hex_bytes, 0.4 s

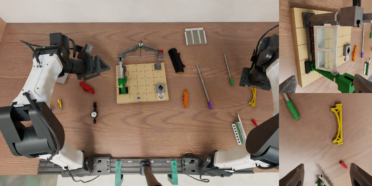R 471 635 259, 39 92 4, 87 -36 -35, 52. L -153 631 320, 68 70 21, 71 -70 5, 66. Camera 784, 0 94 33, 100 0 0

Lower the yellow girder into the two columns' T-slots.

88398BA1C9A36BC7C16F980080080080080080048C
